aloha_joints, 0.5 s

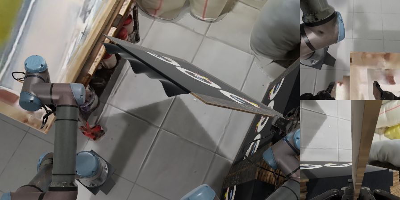R joints 72 -80 99 -136 -69 66, 686 -276 808, 51 20 -83, 82 15 55, 6. L joints 128 -120 111 -68 -84 23, 71 556 844, -23 -6 -97, -26 97 1, 70. Camera -40 -90 2234, 28 22 -93, 62 -79 0
[2.232, -2.090, 1.929, -1.184, -1.468, 0.405, 0.80, 1.263, -1.392, 1.724, -2.377, -1.211, 1.150, 0.07]

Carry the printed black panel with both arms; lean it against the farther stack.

[2.205, -2.067, 1.895, -1.126, -1.455, 0.374, 0.80, 1.266, -1.387, 1.720, -2.367, -1.213, 1.152, 0.00]
